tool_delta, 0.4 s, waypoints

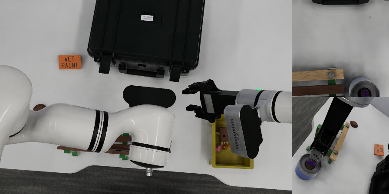R 102 802 186, -66 72 23, -25 -49 83, 35. L 11 866 91, 1 100 9, 100 0 -8, 31. Camera 975, 0 97 23, 100 0 0

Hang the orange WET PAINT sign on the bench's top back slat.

R500500500500499500500 L502499482501501499501
